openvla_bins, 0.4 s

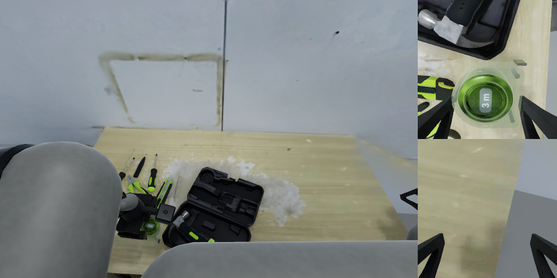R 605 161 594, -8 16 98, 98 -14 10, 89. L -177 250 599, 18 69 70, -16 72 -68, 66. Base. Camera 699, -2 -69 -72

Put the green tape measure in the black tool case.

128 128 128 128 128 128 252 172 133 121 128 138 139 72 128 128 128
